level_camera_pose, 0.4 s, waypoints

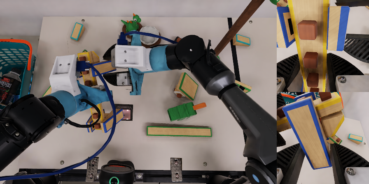R -86 505 222, -83 55 12, -2 -25 97, 39. L -125 523 157, 19 86 47, 98 -22 0, 33. Camera 690, 0 96 28, 100 0 0
R478626306417555512498475597039 L469631289519586547598478500033

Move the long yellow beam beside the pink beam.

R479629305419557511497477597000 L469631289519587546598478500000
